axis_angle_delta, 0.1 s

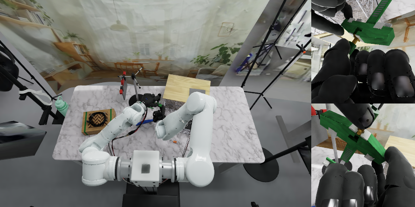R 465 -74 260, 93 -35 12, -29 -49 82, 15, tips 6 -130 191, 20 -144 183, 11 -119 113, 15 -111 103, 21 -115 96. L 459 -47 323, 10 -61 -79, 97 -10 21, 12, tips -21 145 196, -15 153 196, -11 118 119, -7 115 105, 2 117 92. Camera -141 -50 1289, 52 2 -85, 2 -100 -1

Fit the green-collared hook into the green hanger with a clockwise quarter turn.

right position: 0.0 0.0 0.0; gripper: 0.0; thumb: 0.0 0.0 0.0; index: 0.0 0.0 0.0; little: 0.0 0.0 0.0
left position: 0.1 0.1 -0.2; rotation: 0.32 0.95 0.00 0.3; gripper: 0.0; thumb: 0.0 0.0 0.0; index: 0.0 0.0 0.0; middle: 0.0 0.0 0.0
